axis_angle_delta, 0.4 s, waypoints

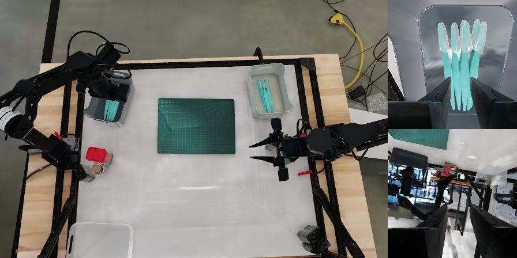R -26 -173 202, -1 94 -33, -98 -7 -17, 24. L 225 310 48, -2 1 -100, -25 -97 -1, 21. Camera -168 15 1017, 26 -2 -97, -4 -100 1

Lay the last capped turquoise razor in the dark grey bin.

right position: 0.0 0.0 0.0; rotation: -0.66 0.21 0.72 0.1; gripper: 2.5
left position: -1.2 -1.4 9.0; rotation: 0.70 -0.33 0.63 0.4; gripper: 2.0
